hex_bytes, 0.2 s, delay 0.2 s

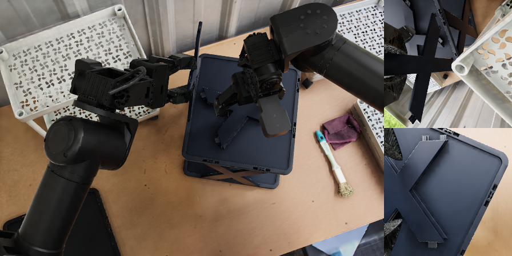R 124 958 373, 0 100 0, -96 -1 -27, 90. L 3 815 391, 58 69 42, 13 -59 79, 32. Camera 1131, 0 95 33, 100 0 0

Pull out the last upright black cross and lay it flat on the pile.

82A7BD7827FF83680412F800800800800800800FFF
